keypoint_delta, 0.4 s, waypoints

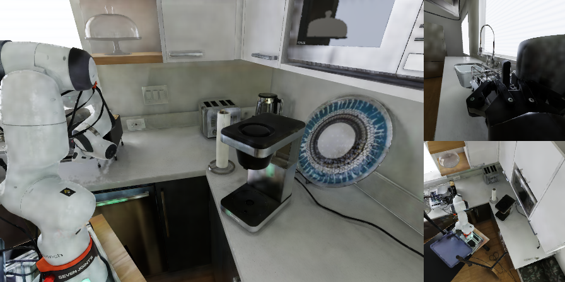R -753 419 918, -92 -3 40, 40 -8 91, 38. Camera 601, -1 44 90, 100 2 0

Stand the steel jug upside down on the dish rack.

R499495499500498502495497494
